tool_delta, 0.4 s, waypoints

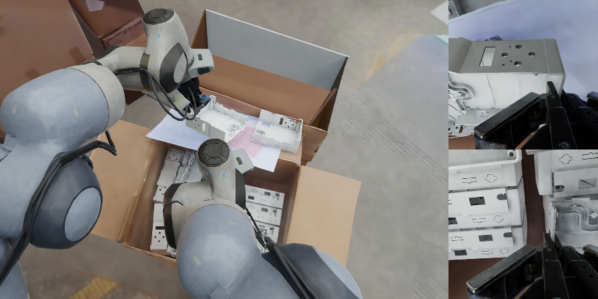R -1 965 309, 6 100 7, -95 3 30, 3. L -85 843 524, 16 98 -8, -82 17 55, 3. Camera 1148, 0 91 42, 100 0 0

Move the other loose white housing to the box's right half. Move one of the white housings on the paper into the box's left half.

R518430498496500500497 L583484449490490488497
